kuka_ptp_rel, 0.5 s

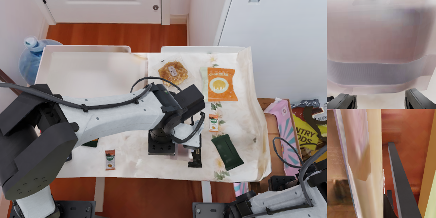R joints -68 100 20 -11 -1 22, 63 -374 -95, 0 4 -100, -100 0 0, 4. L joints -55 110 70 -50 0 36, 192 -46 18, 0 -1 -100, -100 1 0, 50. Camera -24 -51 707, 42 1 -91, 1 -100 0

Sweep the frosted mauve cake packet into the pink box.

R: PTP_REL {A1 0.11, A2 0.33, A3 0.05, A4 0.17, A5 0.06, A6 0.13}
R: GRIP(0.0)
L: PTP_REL {A1 -4.43, A2 6.55, A3 8.58, A4 5.29, A5 3.82, A6 -6.97}
L: GRIP(48.7)
